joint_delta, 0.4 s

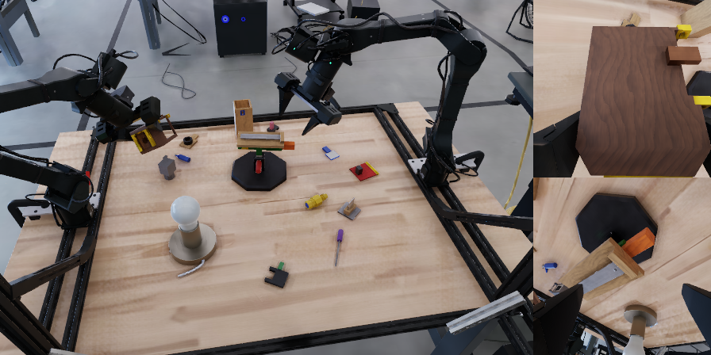R joints -21 95 80 -52 -12 122, 109 -90 178, -4 45 -89, -79 -56 -25, 79. L joints 53 54 39 -42 12 -36, 174 287 136, 31 -47 -83, -16 -88 45, 72. Camera -659 95 726, 72 -11 -69, -15 -99 0

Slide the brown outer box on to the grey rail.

R496496498516486412501 L520513526481595509459
